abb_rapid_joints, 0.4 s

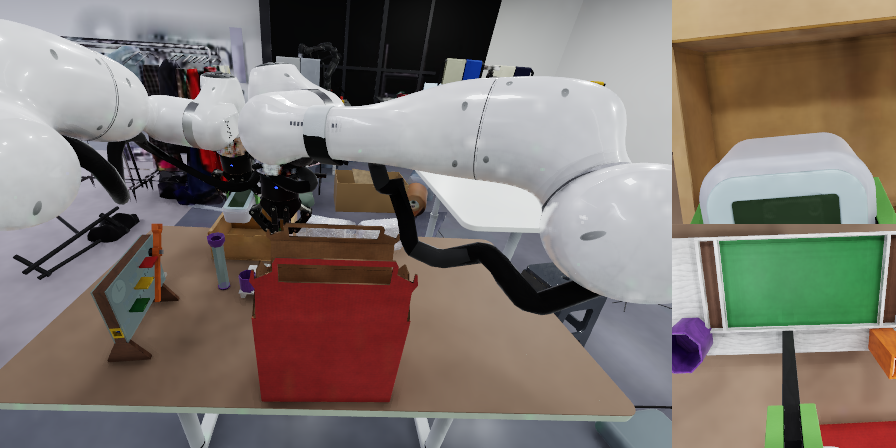R joints 27 41 31 -59 -21 96 56, 523 113 177, 1 0 -100, -1 -100 0, 11. L joints -14 31 3 -77 2 122 -11, 759 263 158, 24 0 -97, 1 -100 0, 74. Camera -19 17 532, 87 -3 -49, -1 -100 6
T_ROB_R: MoveAbsJ [26.7,40.7,31.4,-59.2,-20.8,95.9,56.0], vmax, fine, tool0;
T_ROB_R: g_MoveTo 11.1;
T_ROB_L: MoveAbsJ [-14.2,30.7,3.5,-77.4,1.8,122.4,-10.9], vmax, fine, tool0;
T_ROB_L: g_MoveTo 74.0;

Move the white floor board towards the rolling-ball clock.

T_ROB_R: MoveAbsJ [25.9,40.3,31.4,-61.9,-20.6,98.4,56.0], vmax, fine, tool0;
T_ROB_R: g_MoveTo 0.3;
T_ROB_L: g_MoveTo 33.2;
